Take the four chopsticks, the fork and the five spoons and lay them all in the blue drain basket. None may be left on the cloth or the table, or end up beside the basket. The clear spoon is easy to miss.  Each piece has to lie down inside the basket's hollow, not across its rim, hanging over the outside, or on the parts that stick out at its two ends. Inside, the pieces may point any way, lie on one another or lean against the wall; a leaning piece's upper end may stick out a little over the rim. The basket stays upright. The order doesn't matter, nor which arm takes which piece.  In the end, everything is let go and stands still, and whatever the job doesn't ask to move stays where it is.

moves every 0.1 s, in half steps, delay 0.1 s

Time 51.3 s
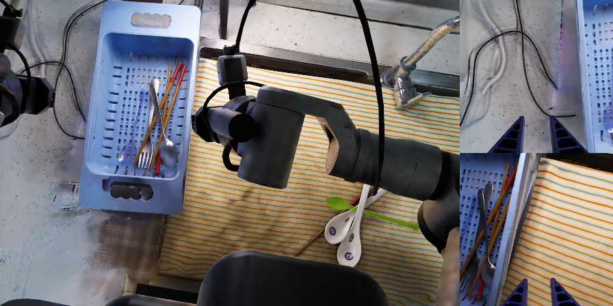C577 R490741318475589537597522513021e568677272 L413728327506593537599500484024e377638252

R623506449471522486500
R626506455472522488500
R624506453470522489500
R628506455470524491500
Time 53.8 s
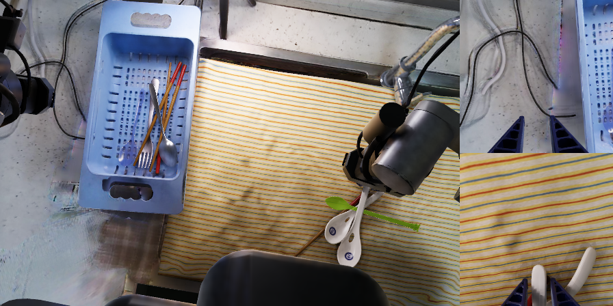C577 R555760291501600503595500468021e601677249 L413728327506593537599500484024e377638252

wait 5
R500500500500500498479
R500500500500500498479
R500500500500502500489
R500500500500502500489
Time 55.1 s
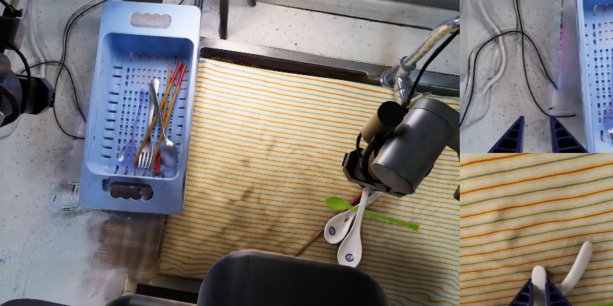C577 R555757291501600502595499468011e600676250 L413728327506593537599500484024e377638252

R466420518507500505490
R448442527510498509490
R434468533510496511490
R456488517505498507490
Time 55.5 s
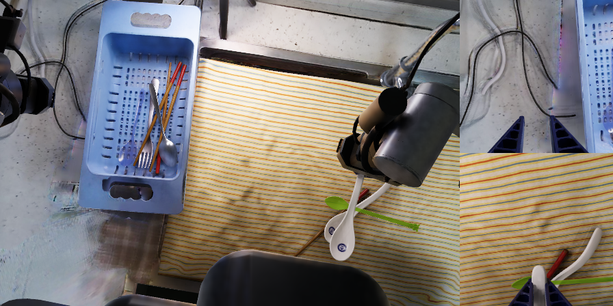C577 R547744295497600507595505469011e600671253 L413728327506593537599500484024e377638252

R487494506
hold
hold
R466494518505498505490
R433490533510498511490
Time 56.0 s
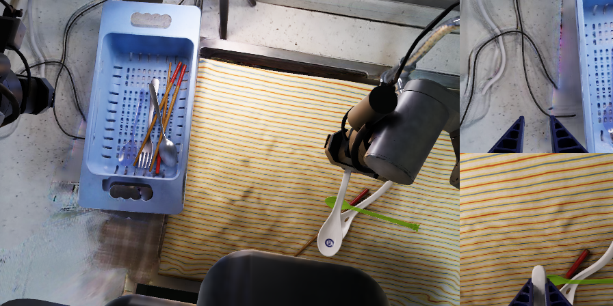C577 R542743297494599509595508469011e597672256 L413728327506593537599500484024e377638252

R399484549515496516490
R387482555517496517490
R381482556517498519490
R383482556515498518490
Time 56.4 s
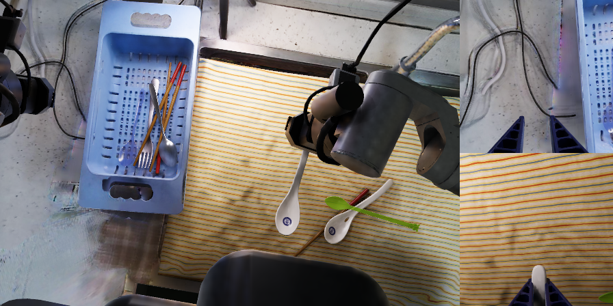C577 R522740307483597519594522473011e588675262 L413728327506593537599500484024e377638252

R383484556515498518490e430530530
R383482556515498520490e429532526
R383484554513500520490
R385484555513500520490
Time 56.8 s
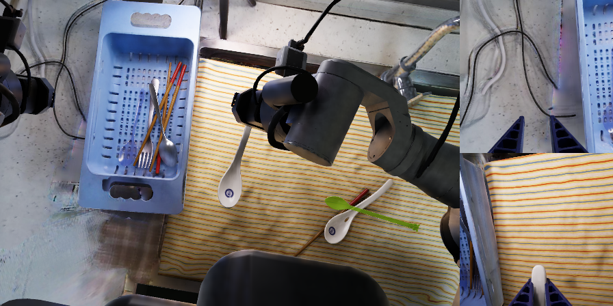C577 R498736319470591530590537478011e575680268 L413728327506593537599500484024e377638252

R383482556513500520490
R385484555513500518490
R385496553513500518490e416516508
R389510553513500518490e415518502
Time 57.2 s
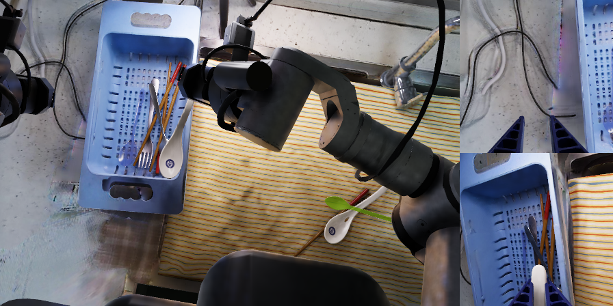C577 R473733331457582539584552483011e560683272 L413728327506593537599500484024e377638252

R420550533506502513490
R453580520
R479590508
R486578502
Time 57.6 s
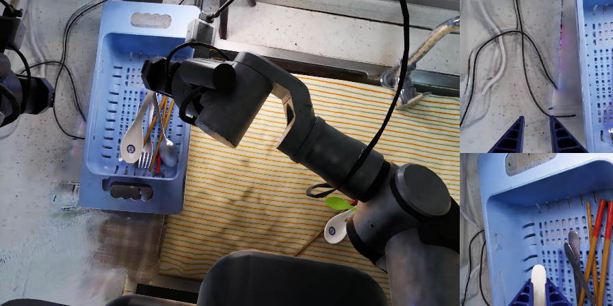C577 R458743337451576543579559486011e546687271 L413728327506593537599500484024e377638252

R494560501
R496544499e494498501
R498522500500500502514e501492506
R504506501502500500510
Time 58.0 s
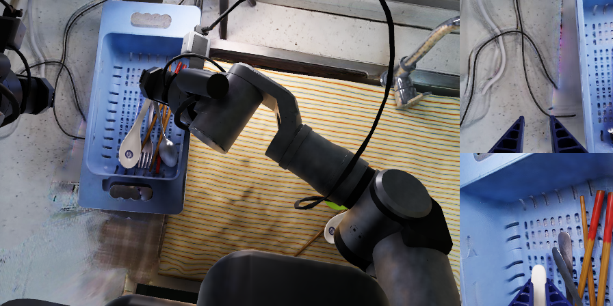C577 R456754337451576542579559485012e542689269 L413728327506593537599500484024e377638252

R502500502500500500508
hold
hold
hold
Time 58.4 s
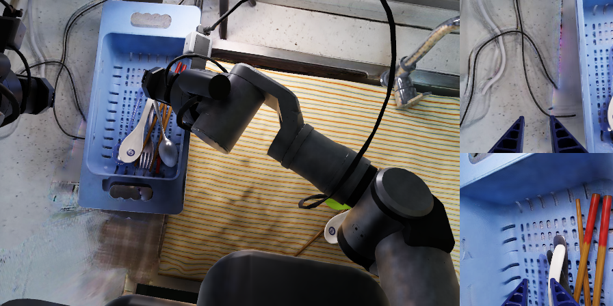C577 R457754338451576543579559485021e543689270 L413728327506593537599500484024e377638252

hold
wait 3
R511470490
R521438482
R551426467501486494508
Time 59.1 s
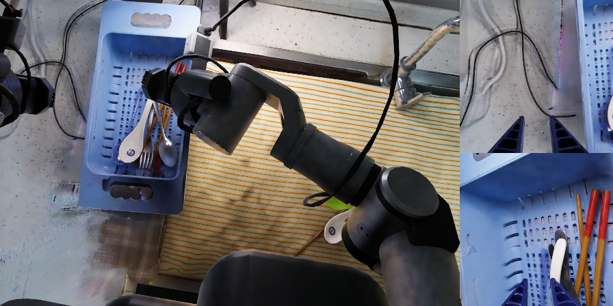C577 R458751336451576542579559484021e547688270 L413728327506593537599500484024e377638252

R573430452500472490508
R596462446502464486500
R604488440503458483500
R611506437501456480500
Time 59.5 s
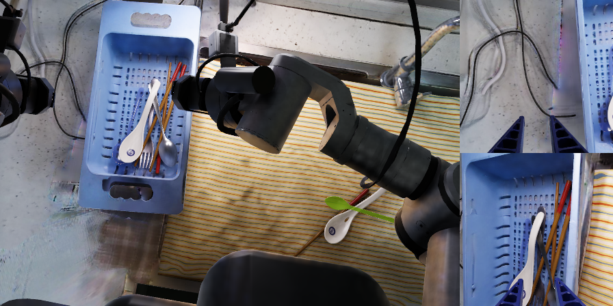C577 R474740326450580532585552503028e564682271 L413728327506593537599500484024e377638252

R611508437503456479500
R609508437505456481500
R611510435505456483500
R611508437507456483500e572496456
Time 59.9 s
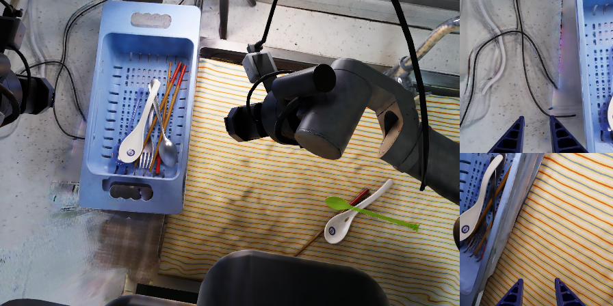C577 R497741313453587518586539533028e581678266 L413728327506593537599500484024e377638252

R611508437509456482500e569496450
R607504436510456484500
R609506437512456484500
R609506437512456486500
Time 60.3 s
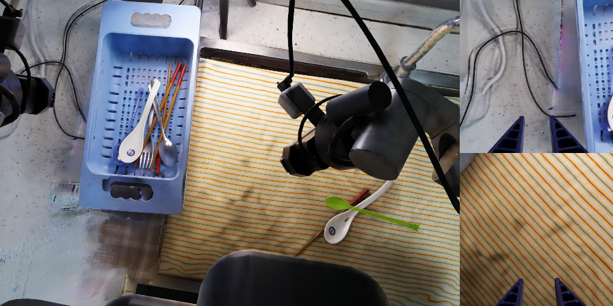C577 R519742301460591510573525563028e596675255 L413728327506593537599500484024e377638252

R611506435512458488500
R611506437514458490500e564472408
R609508436514456490500e557466402
R607514436515460491500
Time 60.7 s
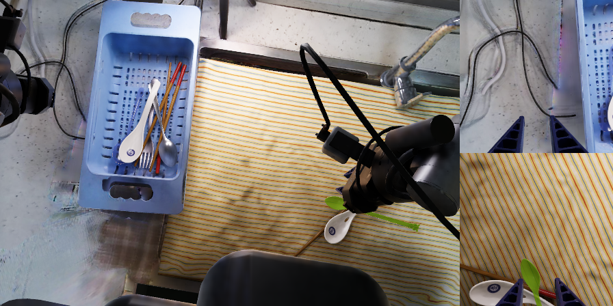C577 R542744288465593508549511586028e609668239 L413728327506593537599500484024e377638252

R605518438515462493500
R588528445509474494500
R570532456505484495500
R536520474502492498500
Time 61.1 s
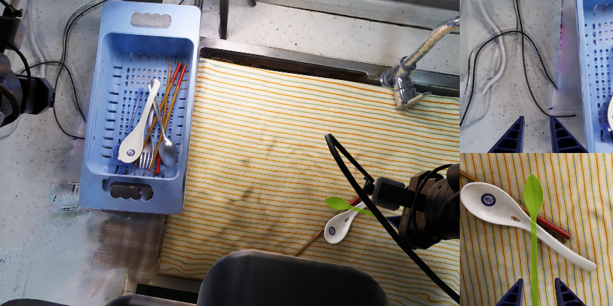C577 R562748278467594509527500596028e617658222 L413728327506593537599500484024e377638252

R514508488
hold
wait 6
R500528500500504500500
R500554502500508500500
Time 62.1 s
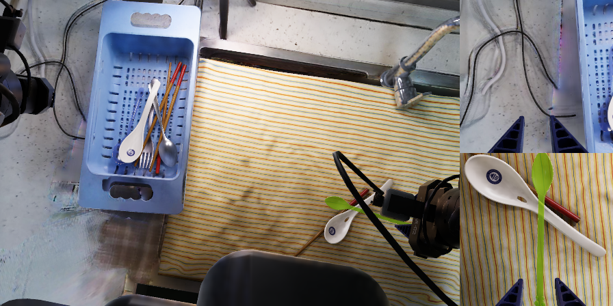C577 R565750276468594509526500597028e617656219 L413728327506593537599500484024e377638252

R497558496498508502500
R500550498
R500538500
R498528498
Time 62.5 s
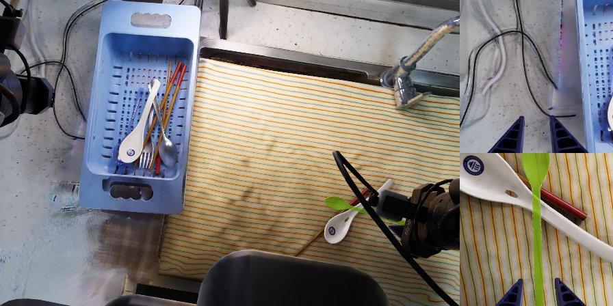C577 R565760276467594510530500596028e617662220 L413728327506593537599500484024e377638252

R498514500
R500504498
hold
hold
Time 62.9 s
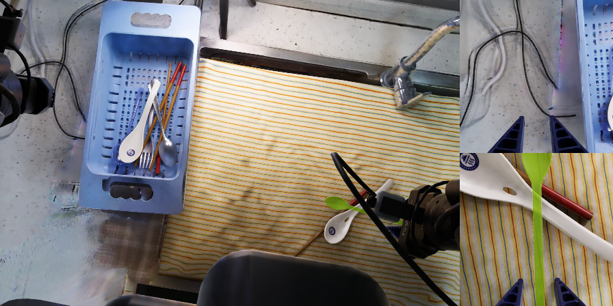C577 R565763276467594510530500595028e616665220 L413728327506593537599500484024e377638252

R498500500500500500471
R498500500500500500471
R498500500500500500484
R498500500500500500494
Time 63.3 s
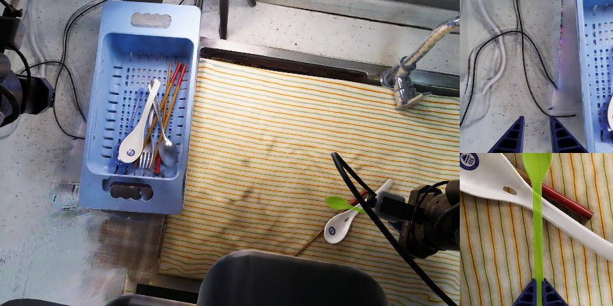C577 R565763276467594510530500595006e616665220 L413728327506593537599500484024e377638252

R498500500500500500494
R498500500500500500494
R500468500
R500438500
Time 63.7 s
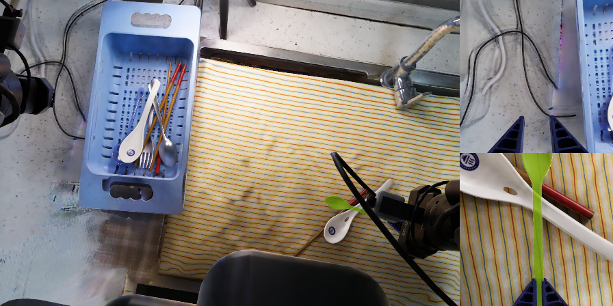C577 R565762275467594510530501595006e616664220 L413728327506593537599500484024e377638252

R484418511500506498494
R466416516498512498494
R443432524496516501494
R434454527494522501494
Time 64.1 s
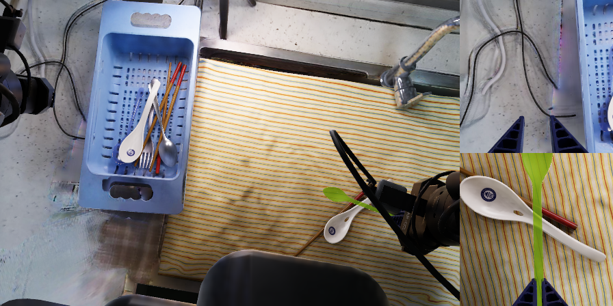C577 R560747277469595510537503593006e617658222 L413728327506593537599500484024e377638252

R452478518496512503494
R485492509
hold
hold
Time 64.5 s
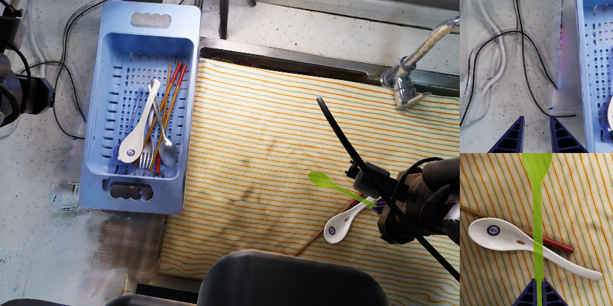C577 R553743280469594510544505590006e615661228 L413728327506593537599500484024e377638252

hold
R462496514496516501494
R421494527490530502494
R387492541489538506494
R378492546487544506494
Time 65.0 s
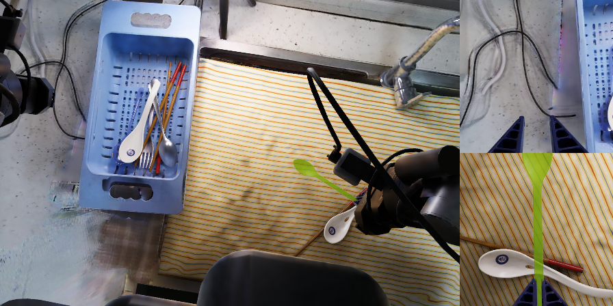C577 R542742283469595510558511581006e610668237 L413728327506593537599500484024e377638252

R372490547487544508494
R372490547487546508494e403556589
R372492547487548510494e397552576
R370490548488548512494
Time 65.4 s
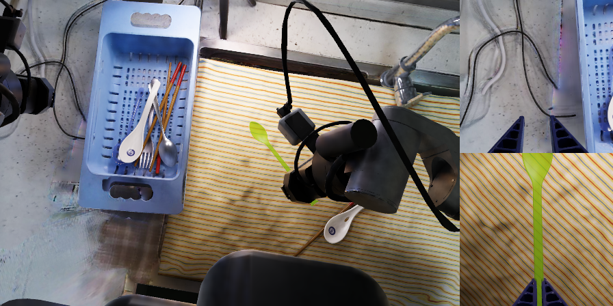C577 R516741293467594511581522555006e593679256 L413728327506593537599500484024e377638252

R374490549490546512494
R374492549490546512494
R372492547492546513494
R372492547494548515494e390522522
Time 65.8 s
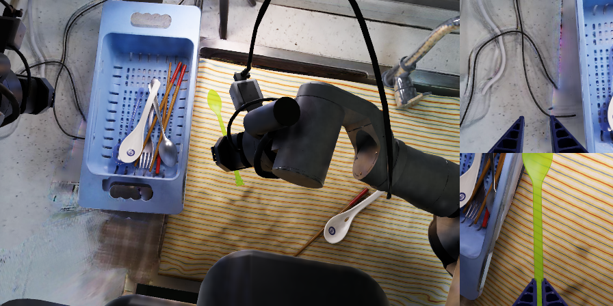C577 R489739302463592516592533521006e571685267 L413728327506593537599500484024e377638252

R374498547494546515494e391520514
R374502545495546517494
R403540536498534512494
R433576521499520506494
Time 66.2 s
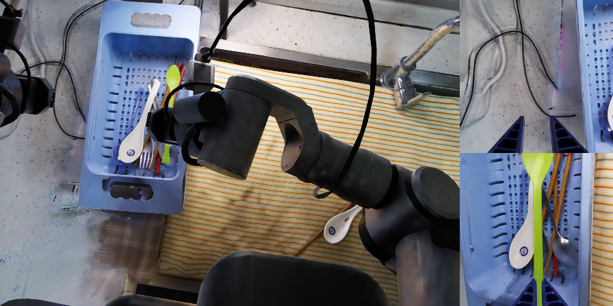C577 R463739312459588526589544491006e550688270 L413728327506593537599500484024e377638252

R471594511496512501494e470516489
R486586502e487510492
R501550504e498498500 Le500496498
R498532500
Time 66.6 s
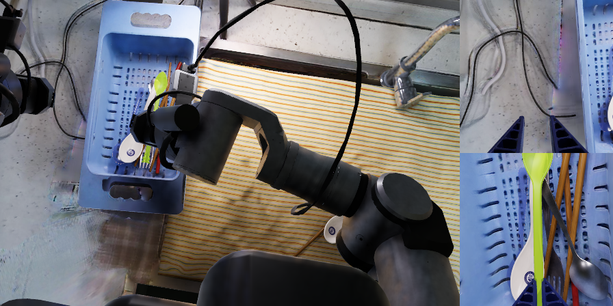C577 R456755314460587528587546484006e543691268 L413728327506593537599500484024e377638252

R499528504
R502522502500500500514
R500508500500500500513e503494504
R500502500500500500510e503492506
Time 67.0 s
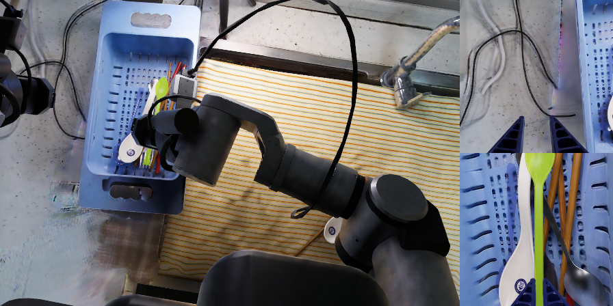C577 R455759314460587527587546484012e542692268 L413729327506593537599500484024e377638252

R503502504
R503502504
R502500502
hold
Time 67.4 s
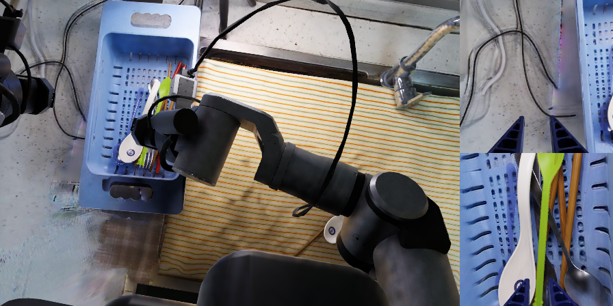C577 R455760314460587527588545484018e543690269 L413728327506593537599500484024e377638252

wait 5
R507466495500500500506
R514432490500500500506
R536406486504504497509
R557402478503508495507
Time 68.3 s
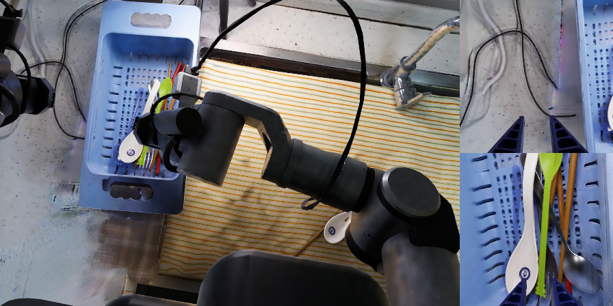C577 R459751312461588528588544482024e547688270 L413728327506593537599500484024e377638252

R589438475502514489505
R609474474502520486500e577486498
R623498474499522484500
R623502474499522484500
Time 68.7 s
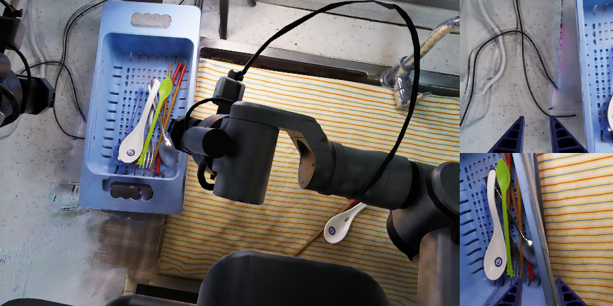C577 R479741308473591532588537471030e561684271 L413728327506593537599500484024e377638252

R623506474499524482500
R623506472499524482500
R623506472497522484500
R623506474497522484500
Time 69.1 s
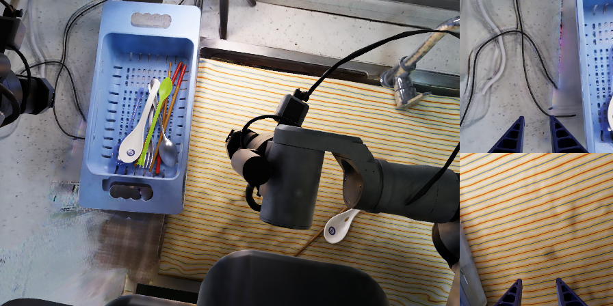C577 R505742302490593535586525455030e575683267 L413728327506593537599500484024e377638252

R623504474495524483500
R623506472495524483500
R623506474495524485500
R625506471493524485500e565458465
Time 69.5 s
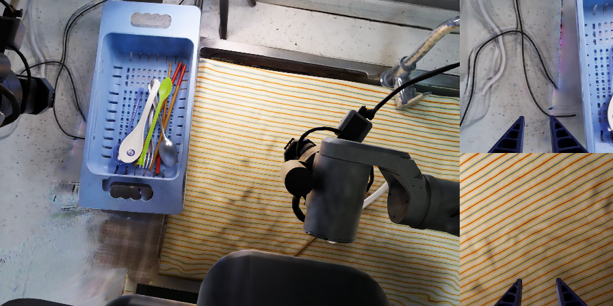C577 R531743297508594532579514440030e589680260 L413728327506593537599500484024e377638252

R623510474491522485500e563452463
R622514478493520485500
R600526478494514489500
R578534481495510493500
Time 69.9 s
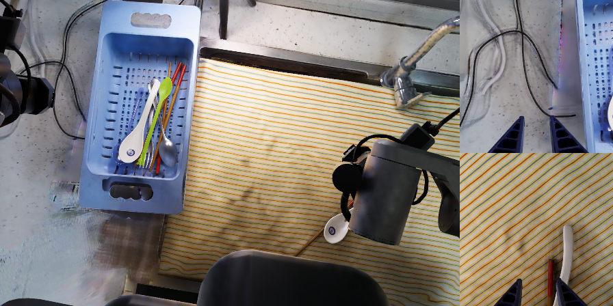C577 R556746292522594525569503428030e601673251 L413728327506593537599500484024e377638252

R541522489497506496500
R514508498e506490497
Re501490504
hold
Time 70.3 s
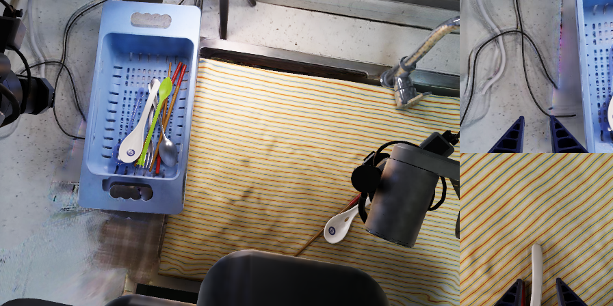C577 R563750290525594523567500426030e604672247 L413728327506593537599500484024e377638252

hold
hold
R500526500500502500500
R496552501500506500500
R495560495
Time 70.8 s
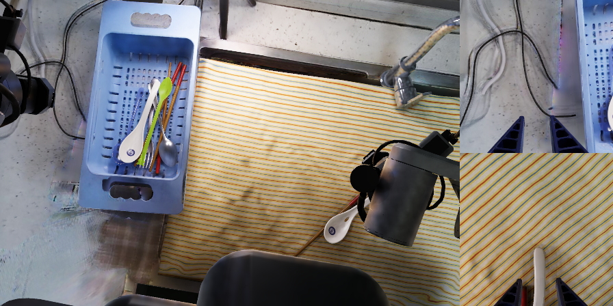C577 R564753291526594523566500425030e604672247 L413728327506593537599500484024e377638252

R497552496
R500538498
R500528498
R500514498
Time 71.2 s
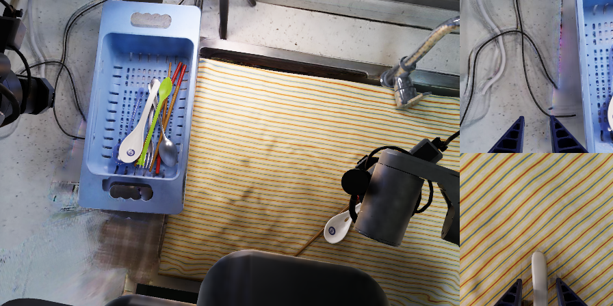C577 R563762290526594522565500424030e602677247 L413728327506593537599500484024e377638252

R498506498
hold
hold
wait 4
R500500498500500500469
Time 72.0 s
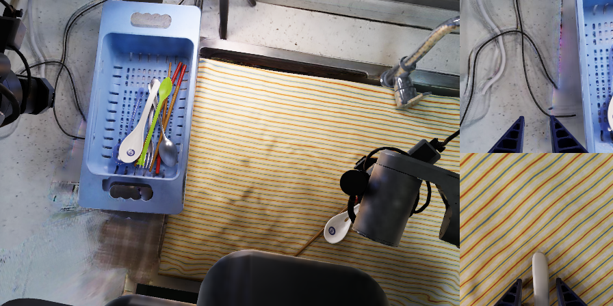C577 R563763290526594522565500424030e602678247 L413728327506593537599500484024e377638252

R502500498500500500469
R500500500500500500482
R500500500500500500490
R500500500500500500490
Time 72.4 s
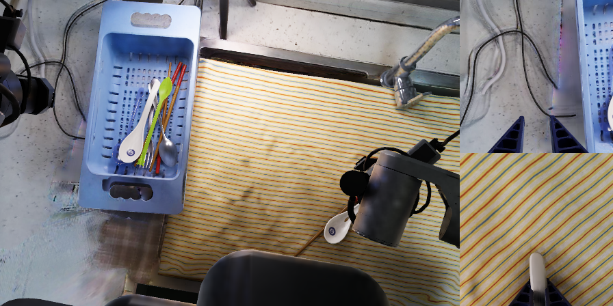C577 R563763290526594522565500424011e602678247 L413728327506593537599500484024e377638252

R500500500500500500490
R500468500
R500438500
R482416515504494501490
R465412520506490501490
R444432527510482500490
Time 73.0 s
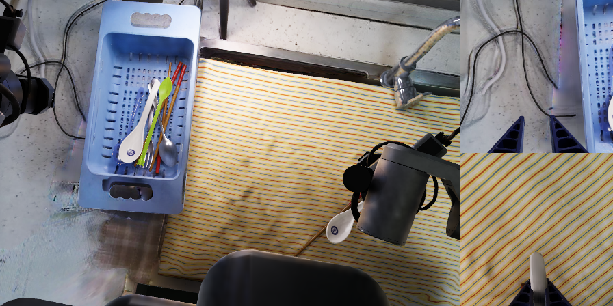C577 R561751291526594523566500425011e602673249 L413728327506593537599500484024e377638252

R430454532511478502490
R457478519507486503490e480484528
R487492508e496482511
hold
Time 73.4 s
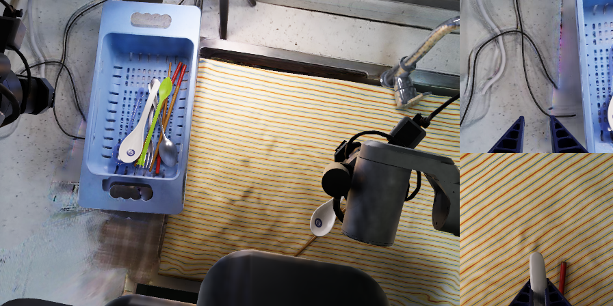C577 R551743296522593531574505433011e598670255 L413728327506593537599500484024e377638252

hold
hold
R473476510502492500490
R449454523506484501490
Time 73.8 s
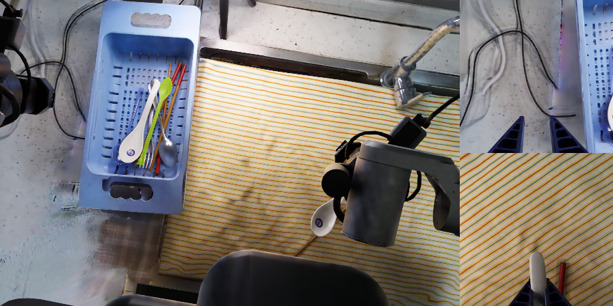C577 R551742296522593531575504434011e597669256 L413728327506593537599500484024e377638252

R417440540513474504490
R402440544515470504490e450462551
R387462551515464506490e441470550
R383484556515462506490
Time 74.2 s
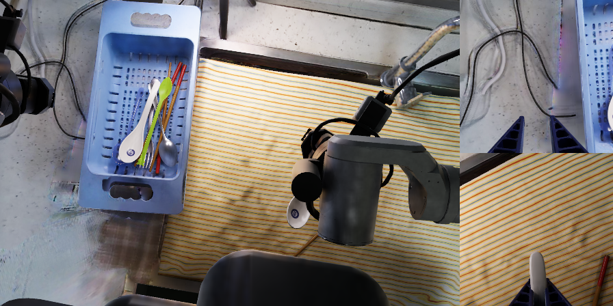C577 R533732303512590542586512450011e589665265 L413728327506593537599500484024e377638252

R383498554513464508490
R381498556516464510490
R383498556514464510490
R383500552512464510490
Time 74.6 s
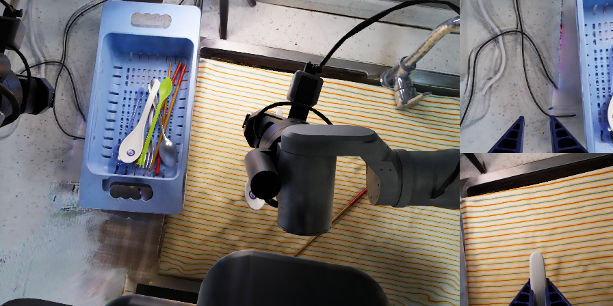C577 R508731315494585552595521477011e577666272 L413728327506593537599500484024e377638252

R383498556512464512490e449532512
R383500554512464512490e449536508
R385502553509468515490
R385500555509468515490
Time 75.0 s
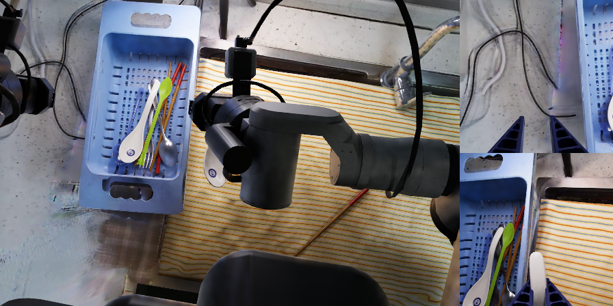C577 R483731325471579554595530506011e566671274 L413728327506593537599500484024e377638252

R393518554506472513490
R400536547504474513490
R436568531501484508490e443546489
R466590518e453554483
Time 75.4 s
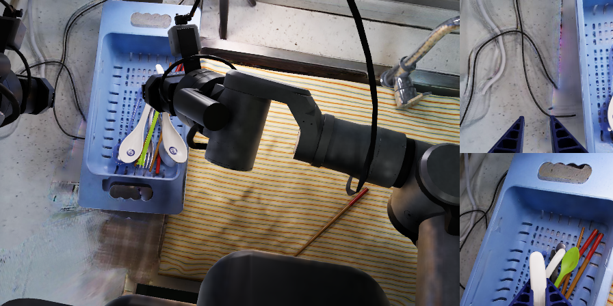C577 R461735335453573550588538528011e554675275 L413728327506593537599500484024e377638252

R483592505
R486578502
R494558503
R496542501
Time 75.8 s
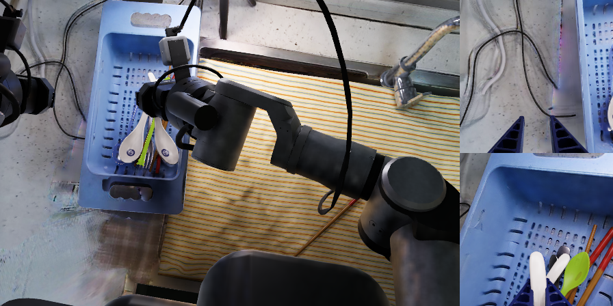C577 R456751336452573549588539528011e547684272 L413728327506593537599500484024e377638252

R498520502502500500514
R500508500500500500511
R500502500500500500508
hold
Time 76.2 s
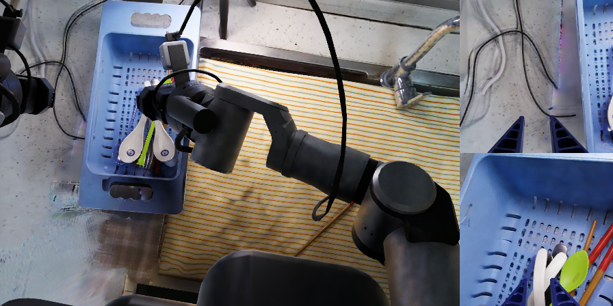C577 R456755336452573549588539528021e545686271 L413728327506593537599500484024e377638252

hold
hold
hold
hold
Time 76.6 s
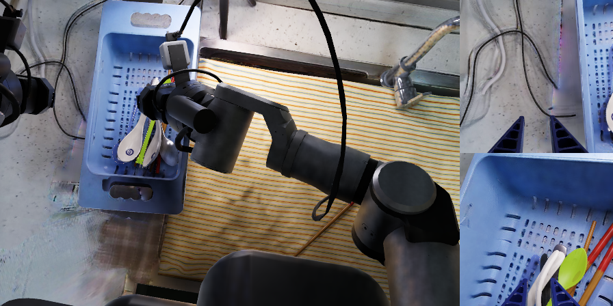C577 R456755337452573549588539528021e545686271 L413728327506593537599500484024e377638252

hold
hold
R509468490
R519436481
